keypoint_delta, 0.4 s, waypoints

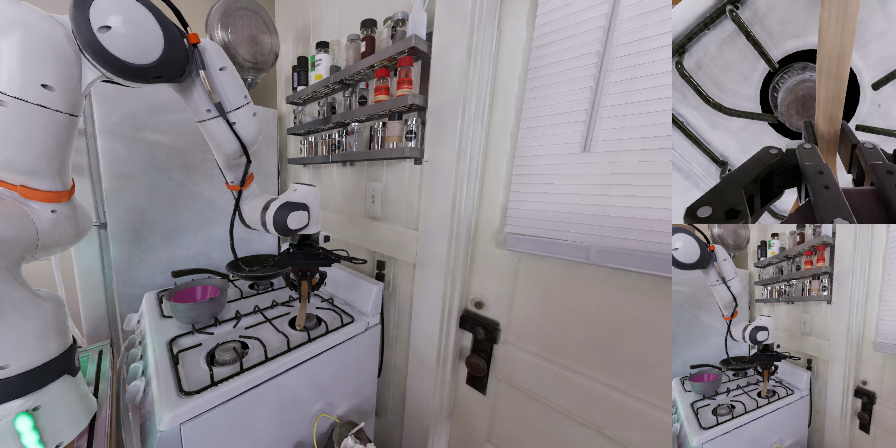R -85 359 710, 0 100 7, -100 0 -4, 21. Camera 442, 0 18 98, 100 -3 0

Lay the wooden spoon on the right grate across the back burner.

R503517500478499499521499502
